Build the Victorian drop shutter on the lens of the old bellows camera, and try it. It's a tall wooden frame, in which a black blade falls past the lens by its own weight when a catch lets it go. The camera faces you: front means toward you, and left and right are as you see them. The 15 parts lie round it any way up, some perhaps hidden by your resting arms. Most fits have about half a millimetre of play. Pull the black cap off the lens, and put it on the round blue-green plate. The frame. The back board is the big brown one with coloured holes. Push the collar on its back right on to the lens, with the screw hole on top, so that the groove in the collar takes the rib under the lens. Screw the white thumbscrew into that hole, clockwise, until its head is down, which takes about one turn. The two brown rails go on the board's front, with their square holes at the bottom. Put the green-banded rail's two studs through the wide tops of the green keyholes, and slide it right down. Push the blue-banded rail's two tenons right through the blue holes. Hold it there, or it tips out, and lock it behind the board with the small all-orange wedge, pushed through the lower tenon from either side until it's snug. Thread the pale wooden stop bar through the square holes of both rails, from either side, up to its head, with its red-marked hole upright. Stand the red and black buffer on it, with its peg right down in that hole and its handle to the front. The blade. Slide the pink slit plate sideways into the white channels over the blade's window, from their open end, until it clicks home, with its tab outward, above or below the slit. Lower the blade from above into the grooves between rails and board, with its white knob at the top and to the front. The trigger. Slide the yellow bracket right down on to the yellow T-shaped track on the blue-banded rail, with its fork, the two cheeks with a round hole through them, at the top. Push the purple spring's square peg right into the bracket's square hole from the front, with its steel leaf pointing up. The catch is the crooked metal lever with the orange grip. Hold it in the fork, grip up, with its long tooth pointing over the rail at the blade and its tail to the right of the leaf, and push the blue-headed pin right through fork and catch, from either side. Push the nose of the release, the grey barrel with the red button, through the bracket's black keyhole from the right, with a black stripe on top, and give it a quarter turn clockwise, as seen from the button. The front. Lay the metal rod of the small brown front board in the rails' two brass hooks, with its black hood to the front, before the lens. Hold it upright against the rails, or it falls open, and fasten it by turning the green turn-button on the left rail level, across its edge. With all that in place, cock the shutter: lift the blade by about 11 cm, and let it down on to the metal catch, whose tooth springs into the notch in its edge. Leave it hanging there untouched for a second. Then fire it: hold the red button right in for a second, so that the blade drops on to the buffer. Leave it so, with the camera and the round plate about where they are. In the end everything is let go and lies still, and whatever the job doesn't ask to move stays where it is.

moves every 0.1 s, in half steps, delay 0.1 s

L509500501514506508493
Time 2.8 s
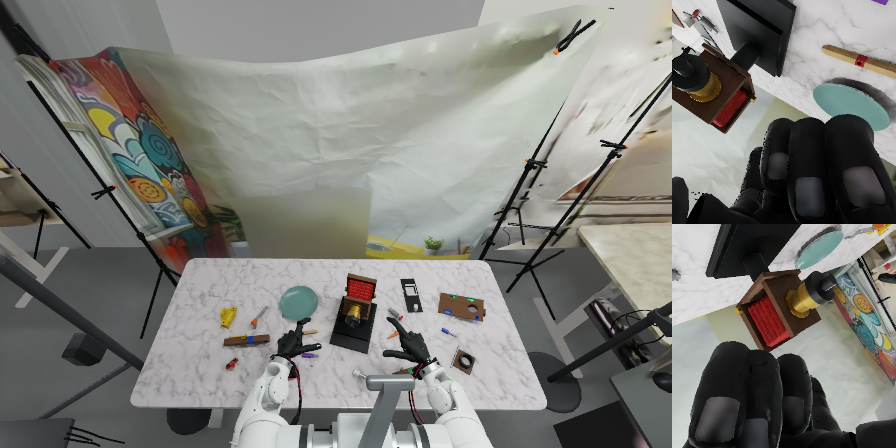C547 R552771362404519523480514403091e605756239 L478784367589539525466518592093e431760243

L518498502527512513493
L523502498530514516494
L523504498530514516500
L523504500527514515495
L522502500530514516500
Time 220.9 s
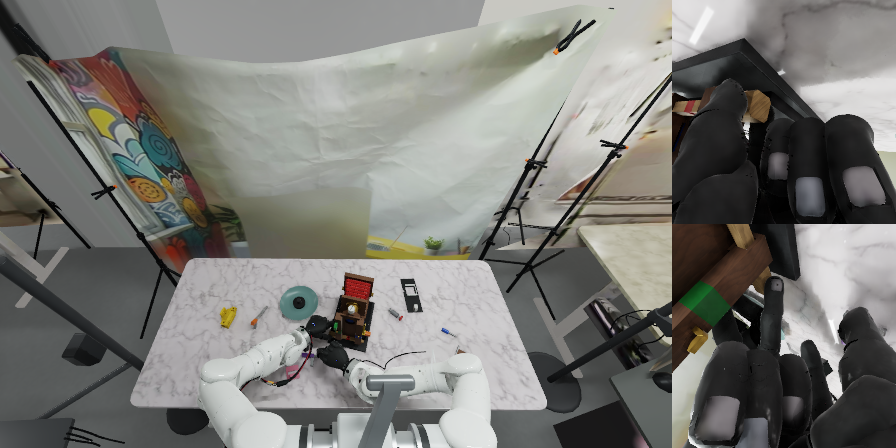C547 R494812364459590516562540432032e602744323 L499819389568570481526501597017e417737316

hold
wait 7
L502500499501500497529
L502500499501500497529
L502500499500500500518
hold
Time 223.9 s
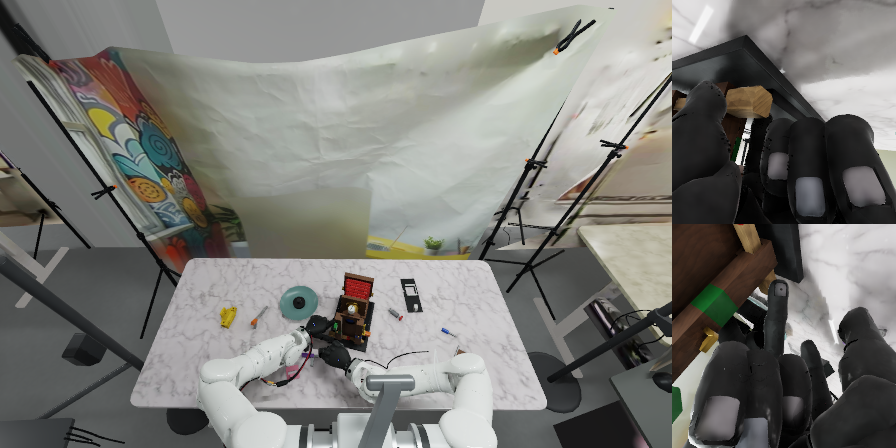C547 R500809365460590516562540432032e607742322 L497817389568571481525501597038e415735315

R534472493 L482474505
R534472493 L470482494505504507500
R550464496498502501500 L453482484507508512500
R559456498 L439480485508510516500
R535470495e539482472 L465486488505508509500
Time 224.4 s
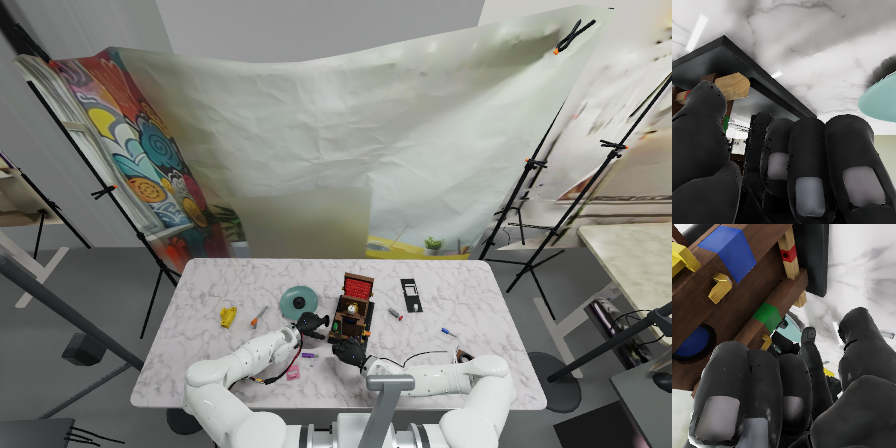C547 R512800364459590517560540430032e619734317 L486811388561577482531498595038e409729311

R535470497499502503500e537484468 L466492483505506509500
R550464496 L451494474507510512500
R559456498500504504500 L438492473508510514500
R533468498 L463494482505506507500
R533470498 L465494481505506507500
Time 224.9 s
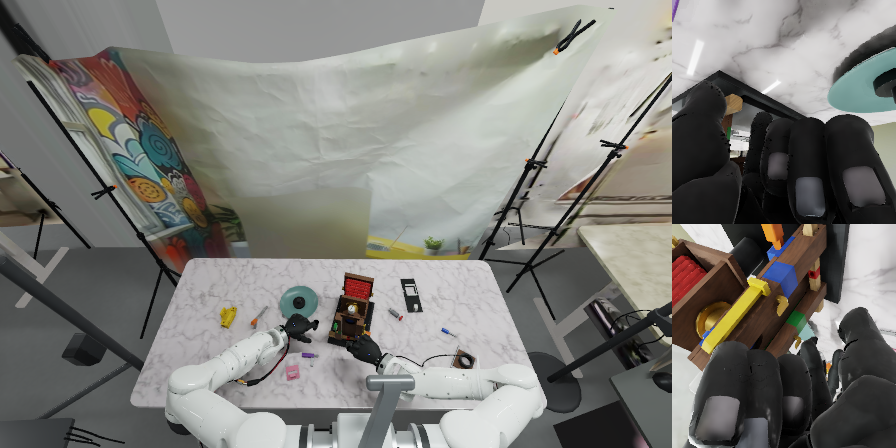C547 R524793363458589517557541429032e630727308 L474810383553583483536496593038e402723306

R548462496499502503500 L451494474509510512500
R561456502 L438494473510508513500
R534470500 L464496480503506507500
R534470500499502503500 L464496480503506507496
R548462496499504503500 L452494476509510512500
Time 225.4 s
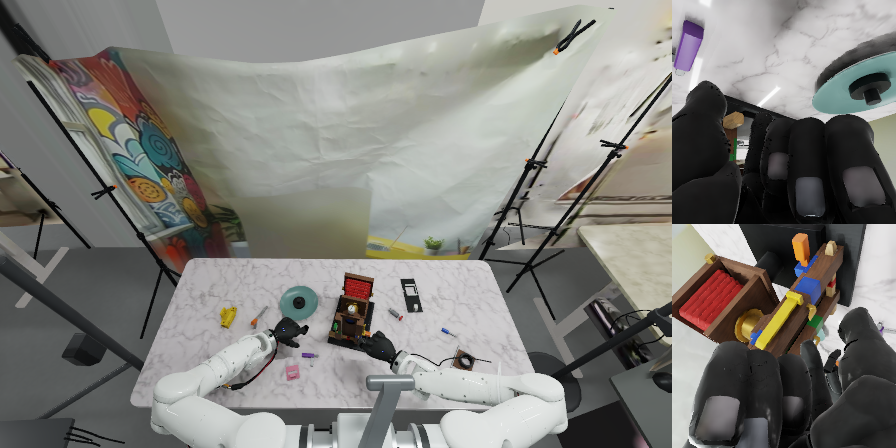C547 R535785362457589516556540428032e637718299 L463808378543589484544495590038e398718299

R560454500 L437496471510508513500
R533468498 L464496480505506507500
R535470501499502503500 L466496479503506507500
R549462498 L452496476507510512500
R561456502501504502500 L437496471508508514500
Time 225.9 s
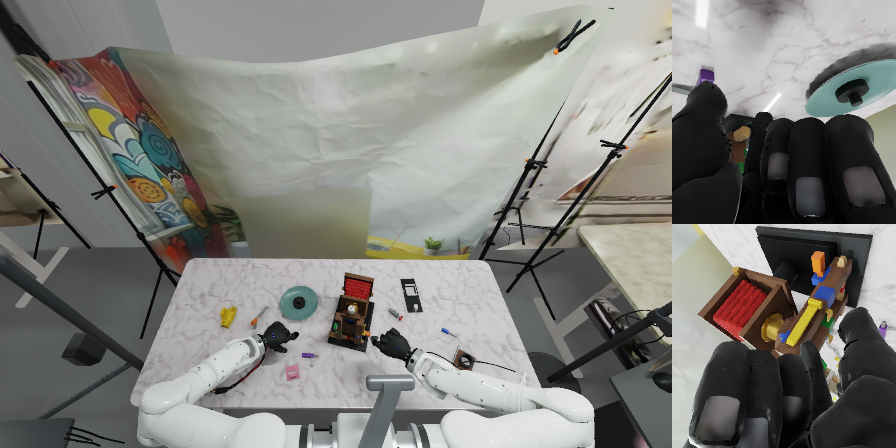C547 R548777362456589516554540426032e642710287 L450808372532594488550494586038e394714293

R536470499 L462498480505506507500
R536470499501502502500 L465496481505506507500
R549462498499502503500 L452496476507508512500
R561456502500504500500 L439496470508508514500
R537470501 L464498480505506507500
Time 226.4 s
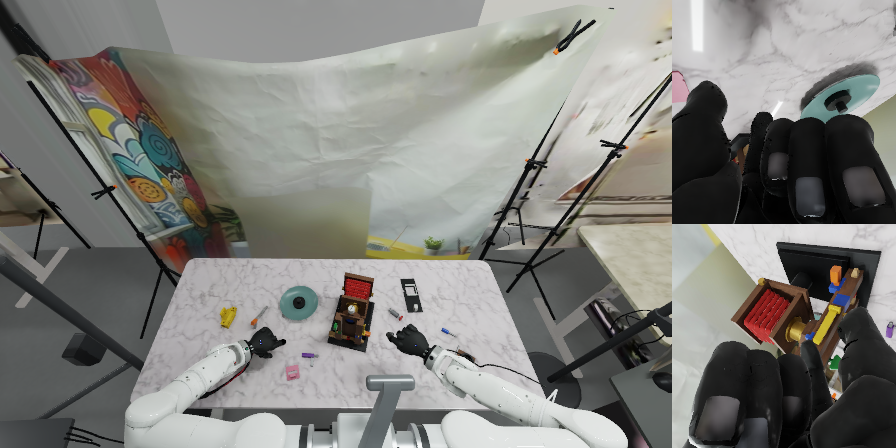C547 R561768361456588516552540424032e644702273 L437807366521598492557494582038e392710285

R537470501501504502500 L462498480505506509495
R549462498 L449498475507510512495
R561456502501504502500 L437496471508508514500
R539470502e494472472 L462498480505504509500
R541472501e492470475 L460498481505506509500
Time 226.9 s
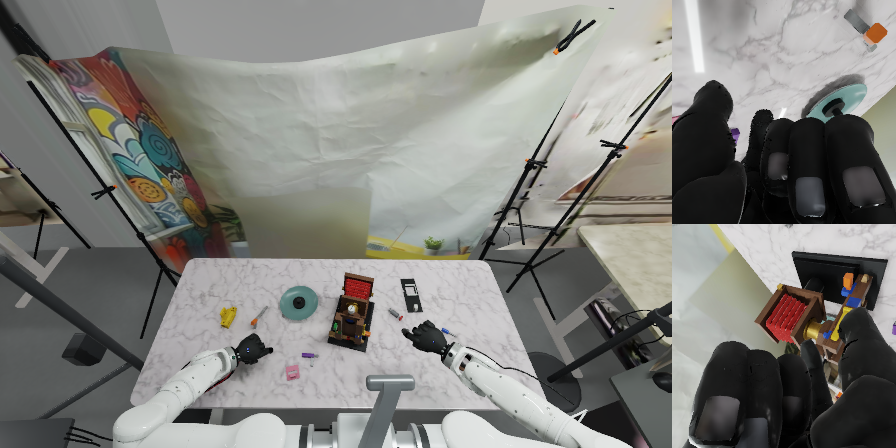C547 R572760361455587517549541423032e643696261 L425806361511599497562496579032e391707279

R551466499498502501500 L450498476506510510500
R565460503 L435498471508508514500
R542470503500504500500 L460498481505504509500
R519488504 L462500480505504509500
L457502478506508510500
